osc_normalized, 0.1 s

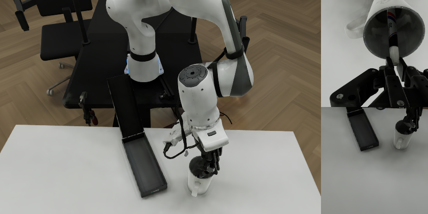R 539 233 145, 19 27 -94, -84 54 -2, 14. Camera 913 56 827, -68 1 -73, 2 100 0

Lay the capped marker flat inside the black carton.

[-0.005, -0.003, 0.060, 0.000, 0.000, 0.000, 1.00]
